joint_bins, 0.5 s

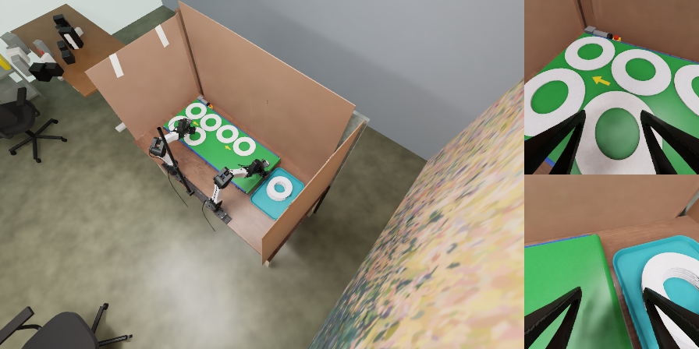R joints -8 110 65 5 5 4, 508 -341 113, 76 -23 -61, -28 -96 2, 80. L joints 21 79 44 -3 -4 -2, 365 403 164, 71 33 -62, 43 -90 0, 72. Camera -278 -984 2001, 34 30 -89, 66 -75 0

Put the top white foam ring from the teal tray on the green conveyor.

96 134 131 130 117 121 220 130 96 111 117 129 128 197
